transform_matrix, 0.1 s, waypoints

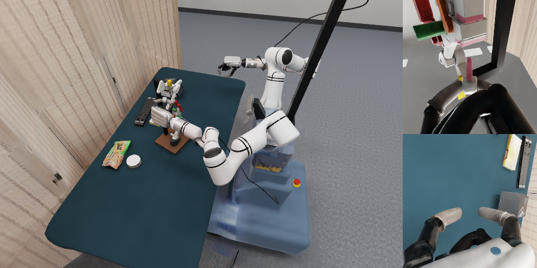R 284 -375 238, 48 30 -82, 84 9 53, 24, tips 14 95 118, 4 119 150, -8 77 94, -25 82 78, -43 76 77. L 487 60 364, 12 -94 32, 99 15 5, 17, tips 17 96 113, 44 112 140, 34 76 79, 51 74 70, 61 81 51. Camera 133 785 1053, 15 -63 -76, -97 -24 0
right matrix: -0.236 0.845 0.480 0.284 0.948 0.092 0.304 -0.375 0.213 0.527 -0.823 0.238; gripper: 0.024; thumb: 0.014 0.095 0.118; index: 0.004 0.119 0.150; middle: -0.008 0.077 0.094; ring: -0.025 0.082 0.078; little: -0.043 0.076 0.077
left matrix: 0.097 0.988 0.123 0.487 -0.312 0.148 -0.939 0.060 -0.945 0.053 0.322 0.364; gripper: 0.017; thumb: 0.017 0.096 0.113; index: 0.044 0.112 0.140; middle: 0.034 0.076 0.079; ring: 0.051 0.074 0.070; little: 0.061 0.081 0.051

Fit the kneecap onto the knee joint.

right matrix: -0.237 0.844 0.480 0.284 0.948 0.092 0.306 -0.374 0.214 0.528 -0.822 0.238; gripper: 0.031; thumb: 0.014 0.095 0.117; index: 0.004 0.118 0.149
left matrix: 0.098 0.987 0.124 0.488 -0.310 0.148 -0.939 0.061 -0.946 0.054 0.321 0.360; gripper: 0.000; index: 0.044 0.112 0.139
